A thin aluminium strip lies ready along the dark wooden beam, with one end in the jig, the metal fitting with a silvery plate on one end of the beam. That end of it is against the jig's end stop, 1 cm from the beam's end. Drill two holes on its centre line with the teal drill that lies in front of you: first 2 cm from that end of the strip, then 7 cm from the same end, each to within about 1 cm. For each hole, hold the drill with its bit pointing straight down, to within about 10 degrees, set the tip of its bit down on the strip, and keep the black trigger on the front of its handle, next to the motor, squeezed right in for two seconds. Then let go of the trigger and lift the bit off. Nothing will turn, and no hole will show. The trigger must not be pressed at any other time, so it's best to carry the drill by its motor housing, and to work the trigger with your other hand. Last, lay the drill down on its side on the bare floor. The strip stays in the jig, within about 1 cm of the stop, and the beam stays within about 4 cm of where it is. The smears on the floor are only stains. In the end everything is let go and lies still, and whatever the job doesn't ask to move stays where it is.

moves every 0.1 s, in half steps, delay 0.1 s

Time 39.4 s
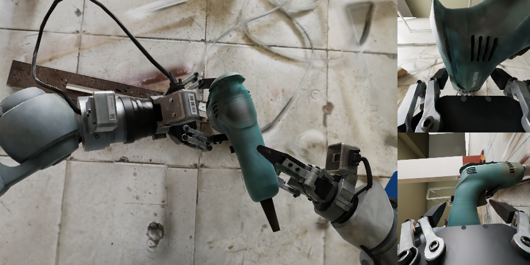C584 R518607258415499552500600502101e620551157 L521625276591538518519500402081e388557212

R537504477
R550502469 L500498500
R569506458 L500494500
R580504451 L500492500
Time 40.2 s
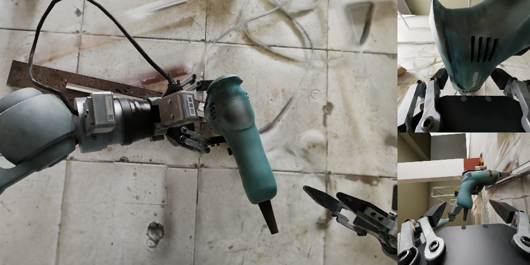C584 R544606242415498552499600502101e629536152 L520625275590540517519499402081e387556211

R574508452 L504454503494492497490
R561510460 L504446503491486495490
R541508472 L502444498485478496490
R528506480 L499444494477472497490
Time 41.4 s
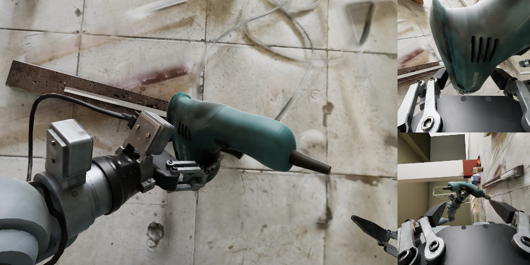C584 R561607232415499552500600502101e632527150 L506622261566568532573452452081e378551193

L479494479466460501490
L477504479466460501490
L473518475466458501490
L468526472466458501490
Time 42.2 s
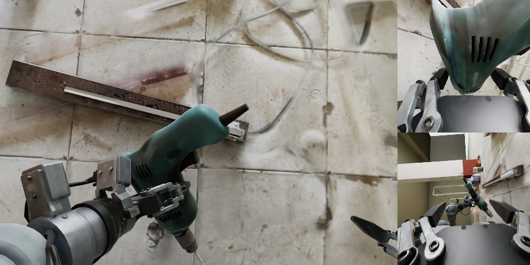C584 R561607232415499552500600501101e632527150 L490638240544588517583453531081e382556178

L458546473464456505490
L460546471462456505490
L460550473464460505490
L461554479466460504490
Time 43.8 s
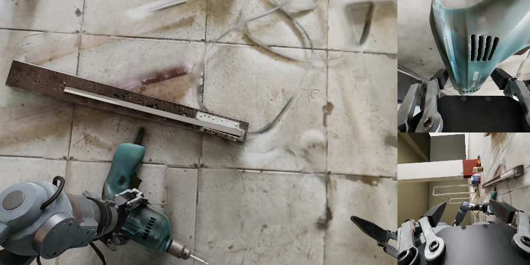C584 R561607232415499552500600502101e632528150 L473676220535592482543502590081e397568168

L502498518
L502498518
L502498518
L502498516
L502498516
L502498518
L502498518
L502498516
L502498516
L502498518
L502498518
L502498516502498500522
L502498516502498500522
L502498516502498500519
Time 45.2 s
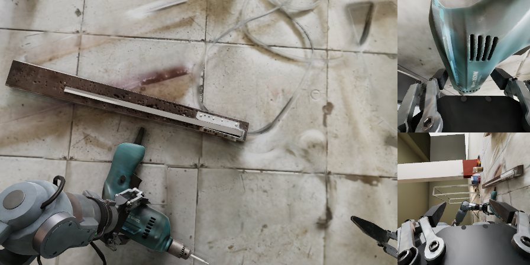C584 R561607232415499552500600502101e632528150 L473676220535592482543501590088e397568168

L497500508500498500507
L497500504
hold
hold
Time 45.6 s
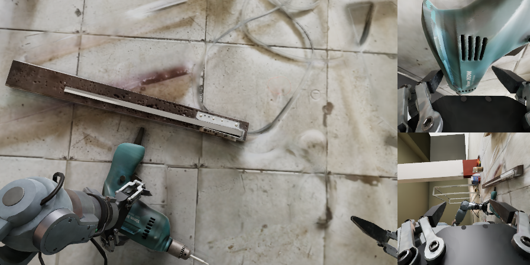C584 R561607232415499552500600502101e632528150 L473676222536592483542500591101e398569169

L496492503
L493482505
L487464508
L481452507
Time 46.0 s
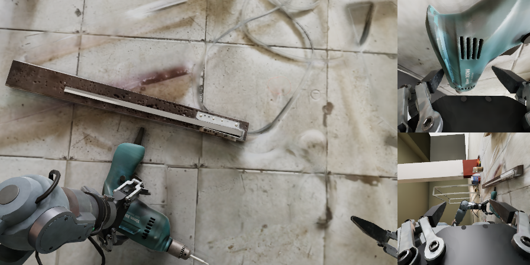C584 R561607232415499552500600502101e632528150 L472674223536592483542501591101e396568169

L475436511
L472426514
L476430515
L480440513
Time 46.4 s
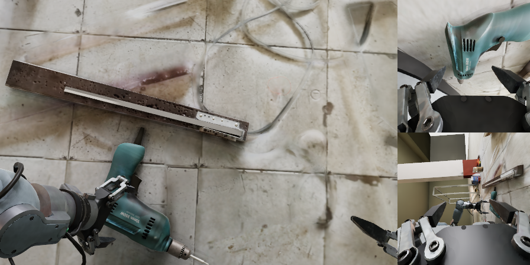C584 R561607232415499552500600502101e632528150 L467661225536592482542501591101e390563169

L487458506
L490472503e472474514
L496486499e478480513
L498496498
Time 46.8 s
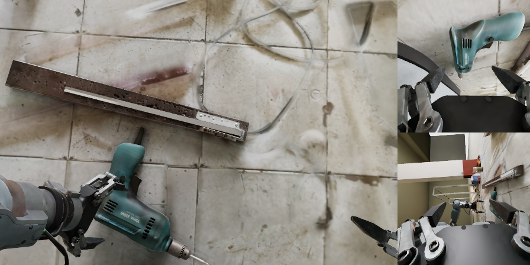C584 R561607232415499552500600502101e632528150 L464653226536592483542501591101e386559170

L504498497
hold
hold
hold
hold
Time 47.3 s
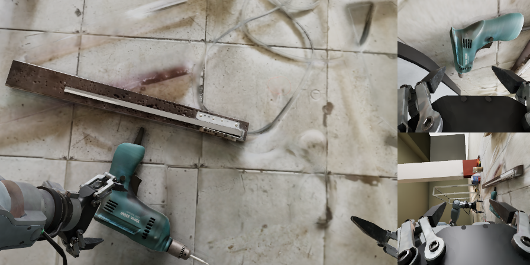C584 R561607232415499552500600502101e632528150 L464653226536592483542501591101e385558170

hold
hold
hold
hold
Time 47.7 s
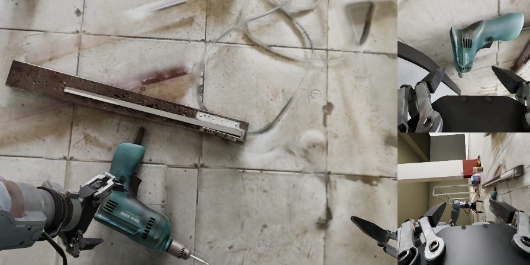C584 R561607232415499552500600502101e632528150 L464653226536592483542501591101e385558170

hold
hold
hold
hold
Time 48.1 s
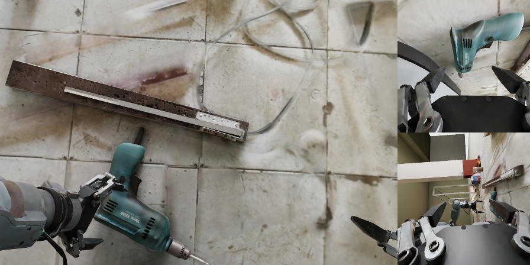C584 R561607232415499552500600502101e632528150 L464653226536592483542501591101e385558170

hold
hold
hold
hold
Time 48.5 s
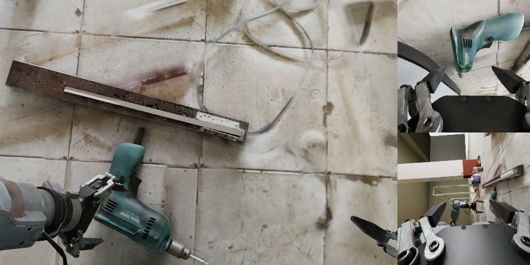C584 R561607232415499552500600502101e632528150 L464653226536592483542501591101e385558170

done
